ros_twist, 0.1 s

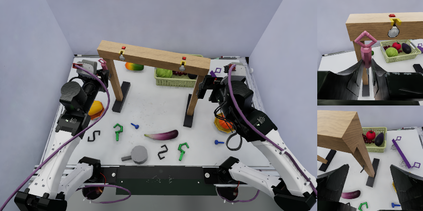R 272 -194 352, 97 10 -24, 6 -99 -14, 92. L 326 226 365, 96 -27 8, -27 -96 -1, 17. Camera -172 21 944, 51 -1 -86, 0 -100 1

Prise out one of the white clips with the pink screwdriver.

right_twist: {linear: {x: 0.000, y: 0.000, z: 0.000}, angular: {x: 0.00, y: 0.00, z: 0.00}}
right_gripper: {position: 0.092}
left_twist: {linear: {x: -0.010, y: -0.056, z: 0.232}, angular: {x: -0.01, y: -0.10, z: 0.07}}
left_gripper: {position: 0.000}
